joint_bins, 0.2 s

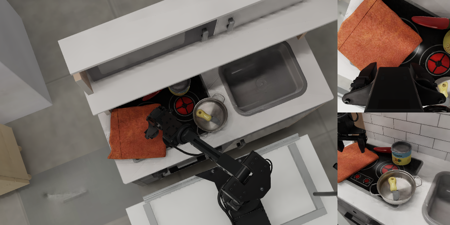R joints 28 0 33 4 46 -2, 250 138 81, 12 10 -99, 45 -89 -4, 56. Camera 47 179 1339, 18 -6 -98, -37 -93 -1

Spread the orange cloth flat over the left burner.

138 144 115 122 127 141 255
